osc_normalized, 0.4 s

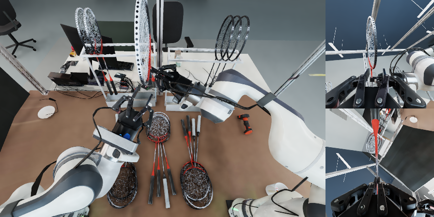R 468 45 736, 39 89 25, -73 46 -50, 7. L 316 62 761, 75 -43 51, -36 -90 -23, 47. Camera 6 8 1116, 58 -2 -81, 1 -100 3

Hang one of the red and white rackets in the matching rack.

[-0.003, -0.001, -0.002, 0.000, 0.000, 0.000, 1.00, 0.000, 0.000, 0.000, 0.000, 0.000, 0.000, -0.05]
